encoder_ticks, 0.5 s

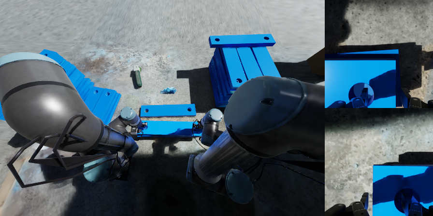R joints 77 -69 155 -176 -90 -17, 303 -240 112, 0 0 -100, -6 100 0, 56. L joints 47 -69 159 -180 -90 -46, 276 229 110, 0 -1 -100, -6 100 -1, 55. Camera 84 -10 968, 40 9 -91, 10 -99 -5
2924,1265,3810,45,1021,1859,56,2585,1263,3856,-2,1022,1522,55

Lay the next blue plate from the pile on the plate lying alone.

2924,1299,3809,12,1021,1859,56,2585,1302,3856,-40,1022,1522,56
